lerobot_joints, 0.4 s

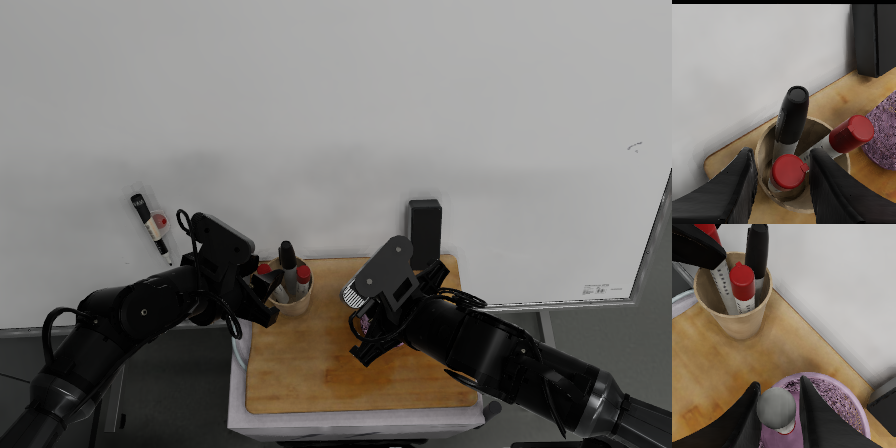R joints 59 74 -55 -18 39 19, 216 -24 172, 51 39 -77, 71 -69 12, 17. L joints -20 67 -43 -34 33 34, 263 119 142, 54 -49 -69, -59 -80 10, 30. Camera 14 15 813, 43 1 -90, -2 -100 -2
{"right_j1.pos": 58.8, "right_j2.pos": 73.9, "right_j3.pos": -54.7, "right_j4.pos": -17.7, "right_j5.pos": 38.5, "right_j6.pos": 19.3, "right_grip.pos": 17, "left_j1.pos": -20.4, "left_j2.pos": 66.9, "left_j3.pos": -43.4, "left_j4.pos": -34.0, "left_j5.pos": 32.8, "left_j6.pos": 33.5, "left_grip.pos": 30}

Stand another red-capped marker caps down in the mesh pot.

{"right_j1.pos": 59.6, "right_j2.pos": 74.6, "right_j3.pos": -46.2, "right_j4.pos": -25.9, "right_j5.pos": 28.8, "right_j6.pos": 27.1, "right_grip.pos": 2, "left_j1.pos": -20.8, "left_j2.pos": 66.3, "left_j3.pos": -42.7, "left_j4.pos": -34.0, "left_j5.pos": 31.8, "left_j6.pos": 33.5, "left_grip.pos": 30}
